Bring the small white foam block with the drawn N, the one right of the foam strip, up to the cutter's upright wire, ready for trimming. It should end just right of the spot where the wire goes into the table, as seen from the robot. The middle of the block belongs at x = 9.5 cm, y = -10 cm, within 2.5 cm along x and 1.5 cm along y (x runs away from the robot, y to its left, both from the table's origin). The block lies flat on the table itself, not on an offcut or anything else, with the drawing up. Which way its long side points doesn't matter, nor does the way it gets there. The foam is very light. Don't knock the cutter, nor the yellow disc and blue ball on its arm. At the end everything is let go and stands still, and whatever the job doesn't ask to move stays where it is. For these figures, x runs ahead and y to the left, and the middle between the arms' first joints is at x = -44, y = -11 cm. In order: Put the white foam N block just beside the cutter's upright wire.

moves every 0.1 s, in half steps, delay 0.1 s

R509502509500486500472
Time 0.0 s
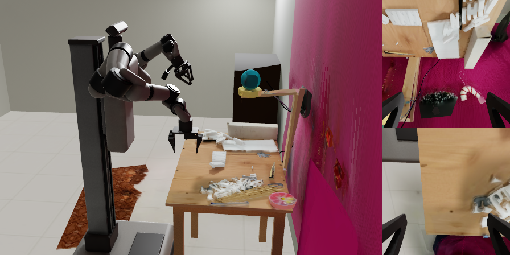C520 R494672654500600502600500494083e437584601 L500623758556583494510501600089e418618806

R522500516500472496472
R535504529498450496484
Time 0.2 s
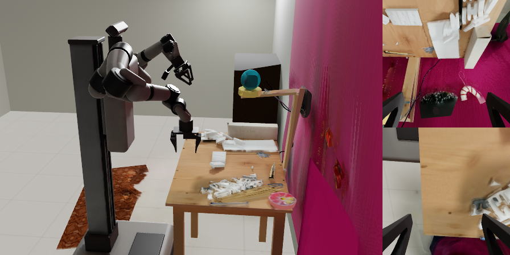C520 R495672655500600502600499502059e438584601 L500623758556583494510501600089e418618806

R544508538498436496500
R553510547497426494500e544498522
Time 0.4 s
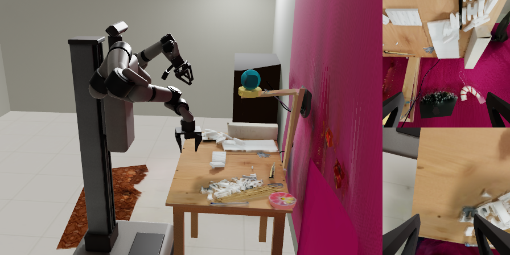C520 R499673659501600502597499525059e441585602 L500623758556583494510501600089e418618806

R553510551497420494500e549502525
R557508551497416494500
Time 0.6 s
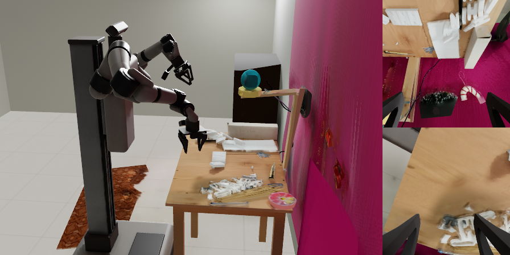C520 R502676664500600501585499552059e446586605 L500623758556583494510501600089e418618806

R559510552497416494500
R557516553497418494500
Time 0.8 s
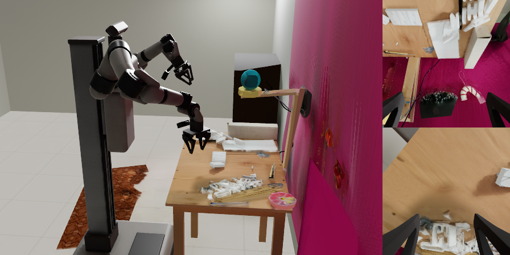C520 R508677669502600501565498576059e452588608 L500623758556583494510501600089e418618806

R554520555499418494500
R550524555500418496500
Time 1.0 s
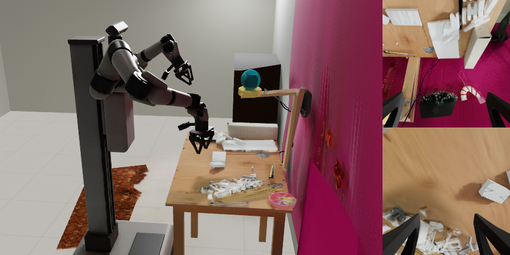C520 R514679674503600500539498592059e458591612 L500623758556583494510501600089e418618806

R550528555500418496500
R548532556500418496500
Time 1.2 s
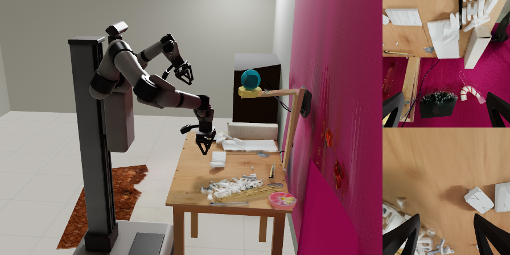C520 R518682678504600500510499599059e465595617 L500623758556583494510501600089e418618806

R544538556502418496500
R531542545502430498500
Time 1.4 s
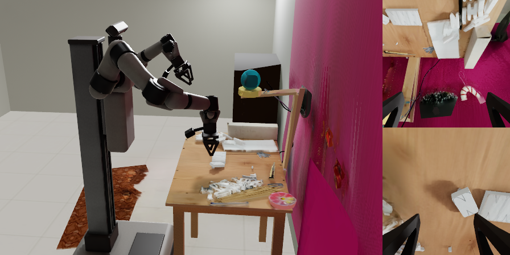C520 R523686683506600501480500598059e471600624 L500623758556583494510501600089e418618806

R519542534500442500500
R508532519500458500500
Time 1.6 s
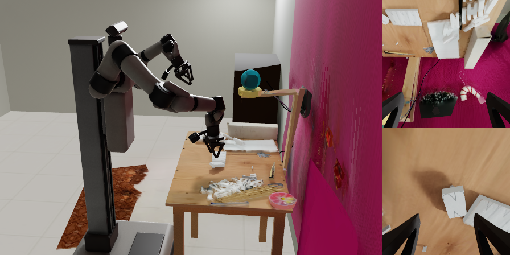C520 R526692686506600502456501590059e475605631 L500623758556583494510501600089e418618806

R503522512502474500500
R500510504502488500500
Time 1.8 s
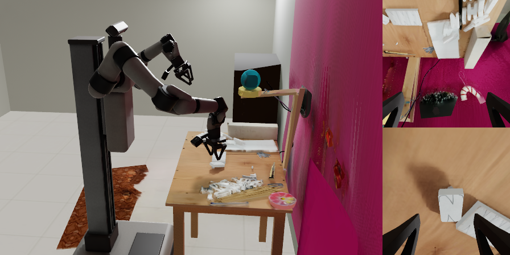C520 R526693687506600503450501586059e475607633 L500623758556583494510501600089e418618806

hold
R502496500
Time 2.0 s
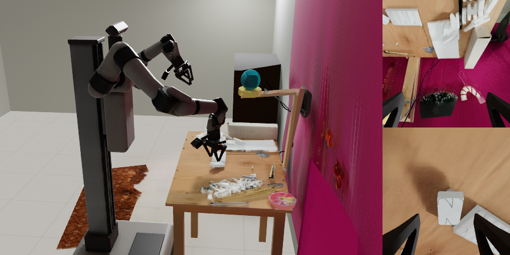C520 R526694687506600502449501586059e475608633 L500623758556583494510501600089e418618806

R502496500
R502496498
R502498498
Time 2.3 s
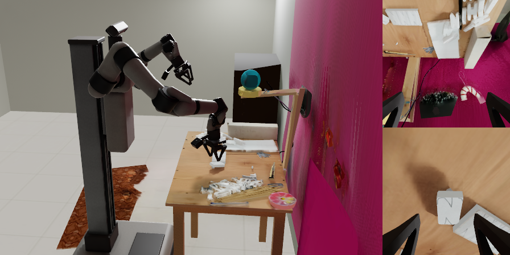C520 R526694687506600503449501586059e476608633 L500623758556583494510501600089e418618806

hold
hold
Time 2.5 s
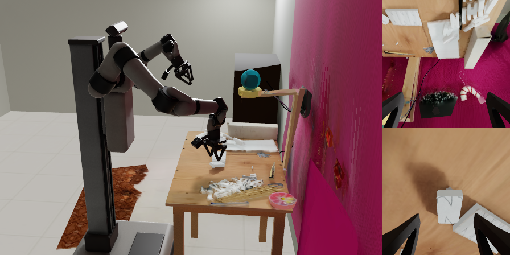C520 R526694687506600503449500586059e475608633 L500623758556583494510501600089e418618806

hold
R504514502
R506524503500502500500
R503528506
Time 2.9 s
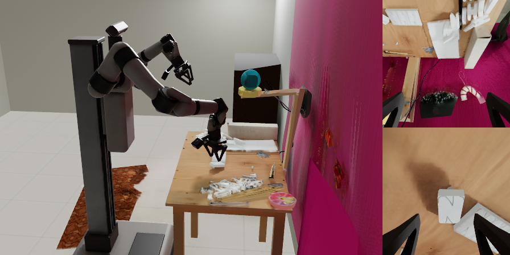C520 R527696687506600503449501586059e476610634 L500623758556583494510501600089e418618806

R503520506502504500500
R504516504
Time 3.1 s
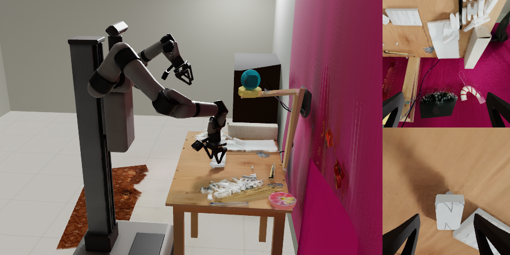C520 R526698687505600503449500586059e476611634 L500623758556583494510501600089e418618806

R506514501
R506514499
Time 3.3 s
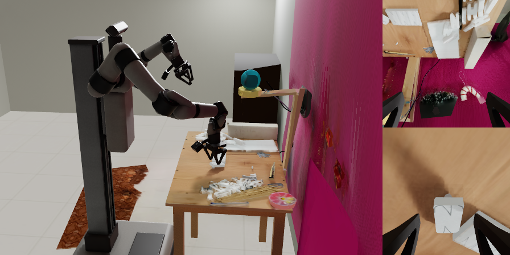C520 R526699687505600503449500586059e475612635 L500623758556583494510501600089e418618806

R506510503
R506510503
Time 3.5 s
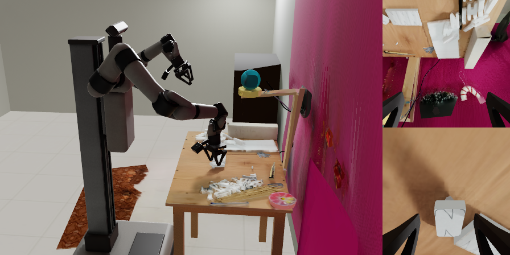C520 R526700687505600503449500586059e476613635 L500623758556583494510501600089e418618806

R506512503
R506512503
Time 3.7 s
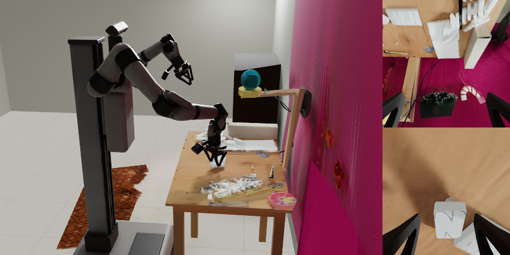C520 R527701687505600503449500586059e476613636 L500623758556583494510501600089e418618806

R504506504
R504502504
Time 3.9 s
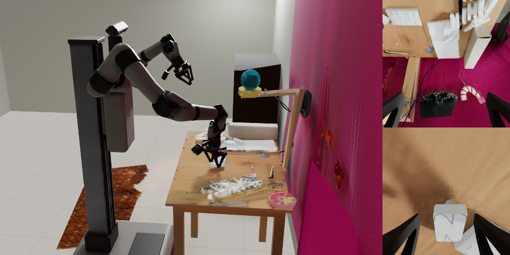C520 R527702687505600503449500586059e476614636 L500623758556583494510501600089e418618806

R506500501
R506500501
R504500504
R504500504
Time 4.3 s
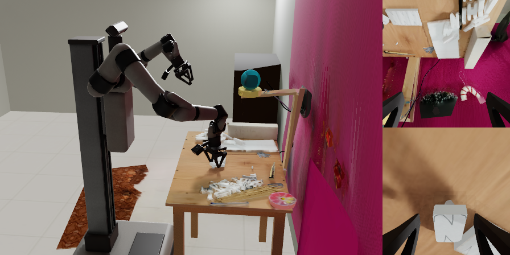C520 R527702688505600503450500586059e476614636 L500623758556583494510501600089e418618806

hold
hold
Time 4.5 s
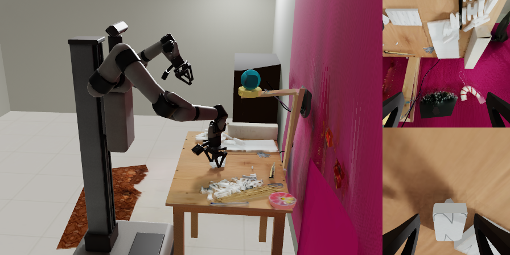C520 R527702688506600504450500586059e476614636 L500623758556583494510501600089e418618806

hold
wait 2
R502500498498500500468
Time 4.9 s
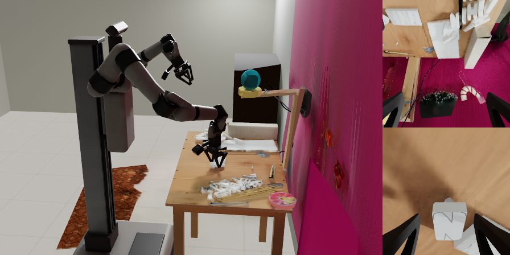C520 R527702688506600504450500587059e476614636 L500623758556583494510501600089e418618806

R502500498498500500468
R500500500500500500481
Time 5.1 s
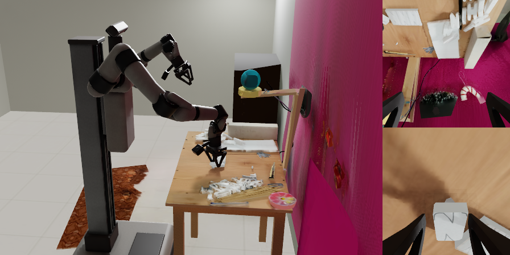C520 R528702688506600503450500587029e476614636 L500623758556583494510501600089e418618806

hold
hold
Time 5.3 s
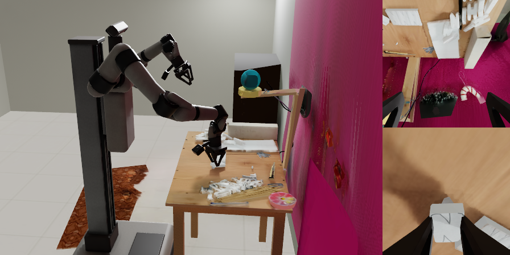C520 R528702688506600503450500587028e476614636 L500623758556583494510501600089e418618806

hold
R498494498
R498490496
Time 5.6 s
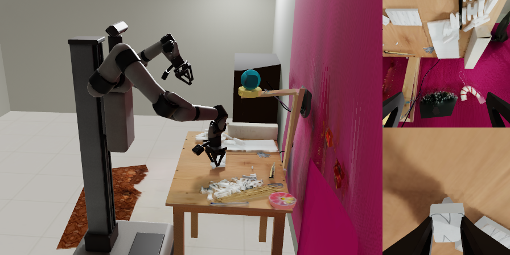C520 R527702688506600503450500587028e476614636 L500623758556583494510501600089e418618806

R501480494
R507472491
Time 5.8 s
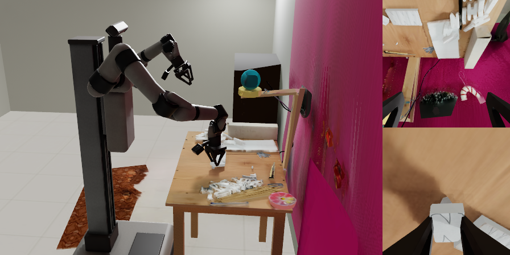C520 R527701688506600504451499587028e476613635 L500623758556583494510501600089e418618806

R516466496500514496500
R520466500501530492500
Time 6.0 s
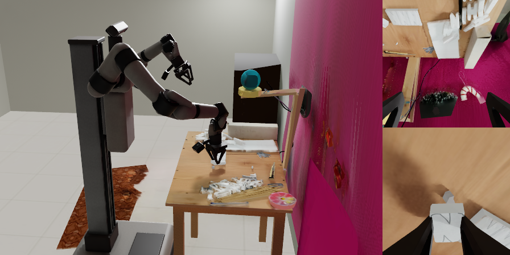C520 R528698687506600503454500589028e476611634 L500623758556583494510501600089e418618806

R518478500501522492500
R507492493500506496500
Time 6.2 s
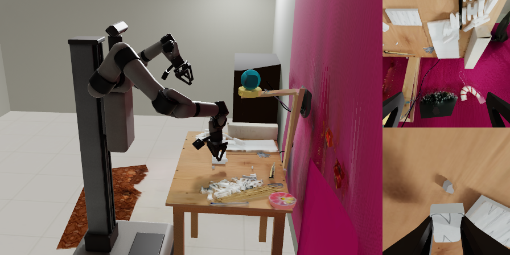C520 R530694688510599504462500593028e475610633 L500623758556583494510501600089e418618806

R502500496
hold
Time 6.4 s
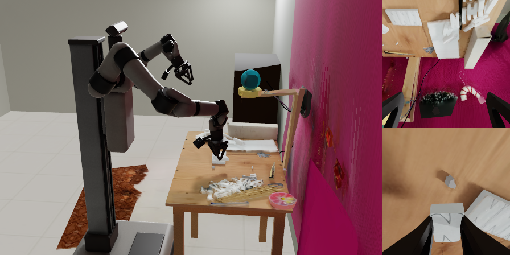C520 R531694688510599504462500593028e475609633 L500623758556583494510501600089e418618806

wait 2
R516498500500512498500
R532496503501522494500
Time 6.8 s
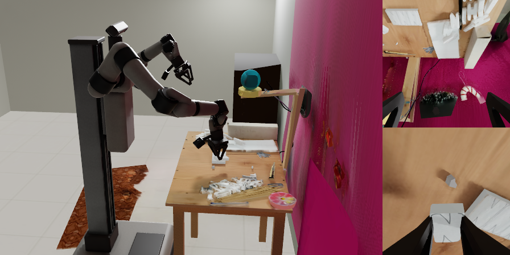C520 R532694688511599503465501594028e475609633 L500623758556583494510501600089e418618806

R551500509501536490500
R564500518503546488500
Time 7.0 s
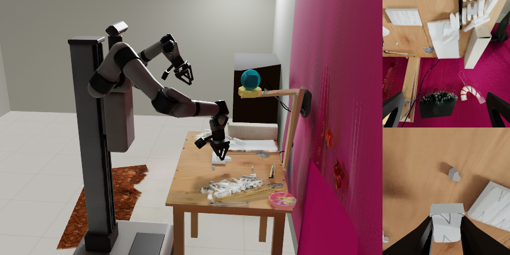C520 R537694687516599501476503597028e476610634 L500623758556583494510501600089e418618806

R563514524505550487500
R559526524505548489500
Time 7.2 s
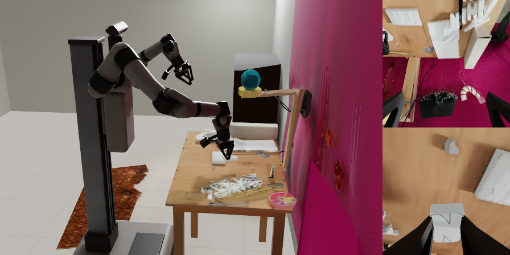C520 R546695690522597499499502600028e476613637 L500623758556583494510501600089e418618806

R540538518504530496500
R526538518502514498500
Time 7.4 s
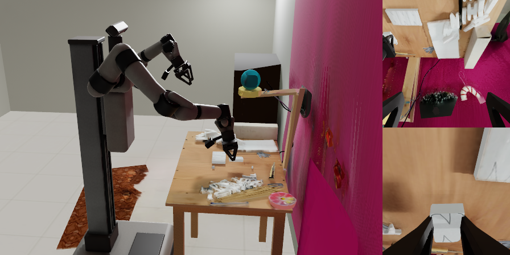C520 R549698691523597497507501600028e477615639 L500623758556583494510501600089e418618806

R516530515
R509522513
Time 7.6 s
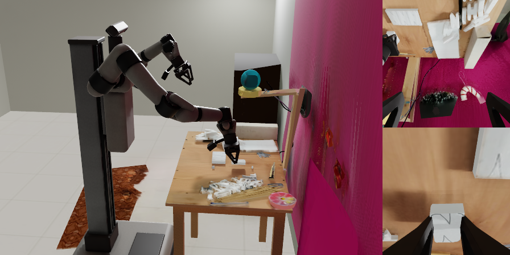C520 R551701692524597496509501600028e478616643 L500623758556583494510501600089e418618806

R505514508
R502510504
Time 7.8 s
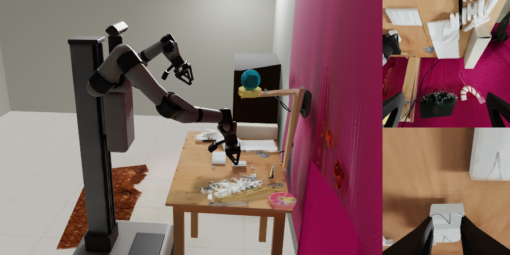C520 R552703692525597497510501600028e478617644 L500623758556583494510501600089e418618806

R498506504
R498504504
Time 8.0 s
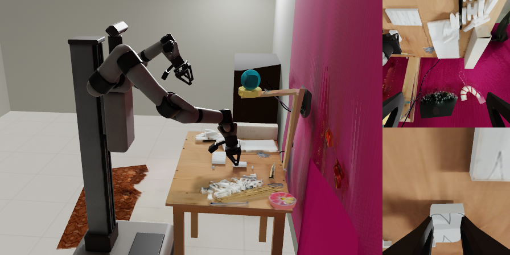C520 R552703692525597497510501599028e478617645 L500623758556583494510501600089e418618806

R498502504
R498502504
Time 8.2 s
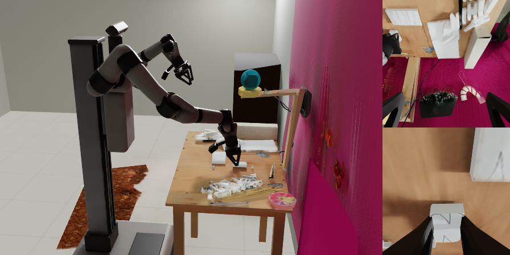C520 R552704692524597497510501599028e478617645 L500623758556583494510501600089e418618806

hold
hold
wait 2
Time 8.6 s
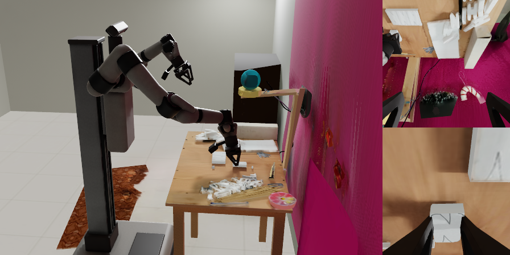C520 R552704693524597497510500599028e478618645 L500623758556583494510501600089e418618806

hold
R498500500500500500536
R498498500500500500536
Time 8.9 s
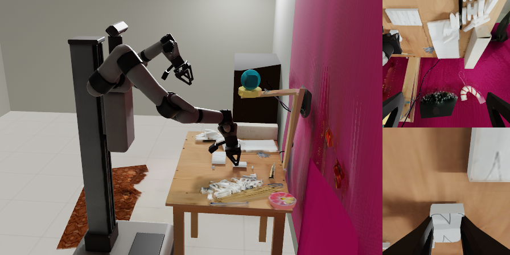C520 R552704693524597497510500599041e478618645 L500623758556583494510501600089e418618806

R498496498500500500522
R498492500
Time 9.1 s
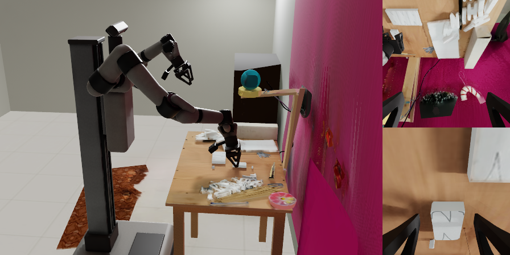C520 R552704693524597497510500599063e478618645 L500623758556583494510501600089e418618806

R496482496
R493476495
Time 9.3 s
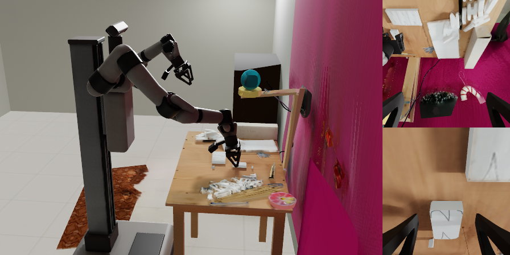C520 R551702693524597498510499599063e478617644 L500623758556583494510501600089e418618806

R483462490
R471452487
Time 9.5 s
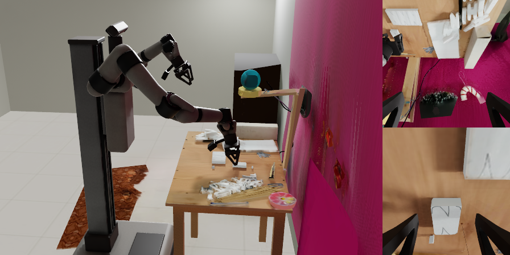C520 R549699693524597499509499600063e477616640 L500623758556583494510501600089e418618806

R449450477
R432452466
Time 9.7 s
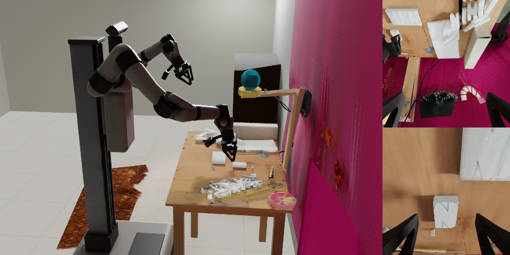C520 R543692692524597499509499600063e474613632 L500623758556583494510501600089e418618806

R434468466
R449480469
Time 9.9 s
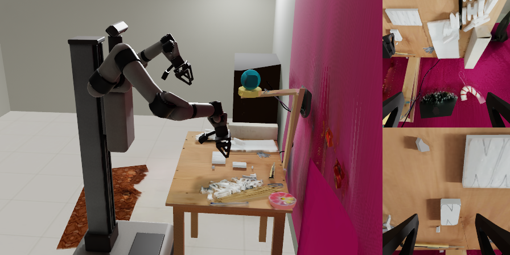C520 R537690691524597499508499600063e472611628 L500623758556583494510501600089e418618806

R474490478
R489496489
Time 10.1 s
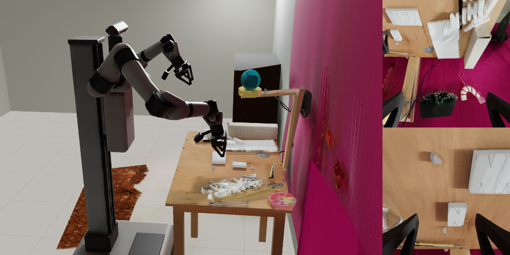C520 R534689689524597498509499600063e470610624 L500623758556583494510501600089e418618806

R502498496
hold
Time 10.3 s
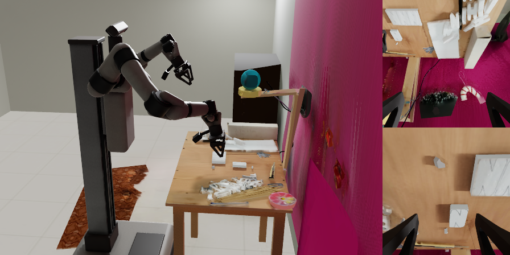C520 R534689688524597498509500600063e469610624 L500623758556583494510501600089e418618806

hold
hold
hold
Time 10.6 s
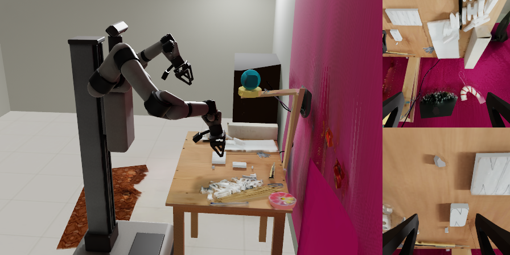C520 R534689688525597498510500600063e469609624 L500623758556583494510501600089e418618806

hold
hold
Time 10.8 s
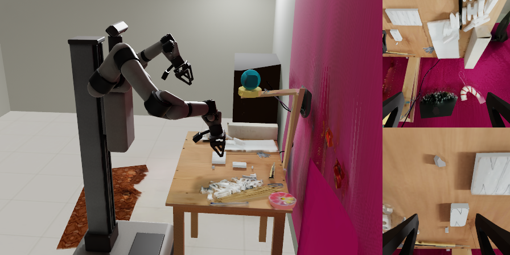C520 R534689688524597498510500600063e469609624 L500623758556583494510501600089e418618806

hold
hold
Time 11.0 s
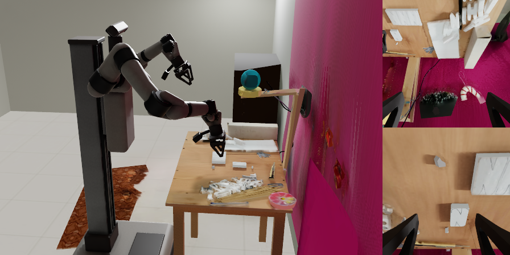C520 R534689688524597498510500600063e469609624 L500623758556583494510501600089e418618806

hold
hold
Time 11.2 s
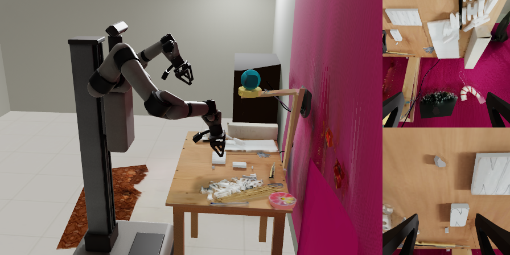C520 R534689688524597498510500600063e469609624 L500623758556583494510501600089e418618806

hold
hold
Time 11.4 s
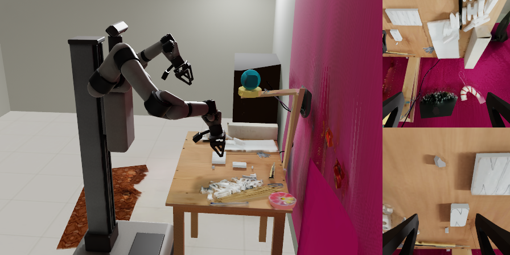C520 R534689688524597498510500600063e469609624 L500623758556583494510501600089e418618806

hold
hold
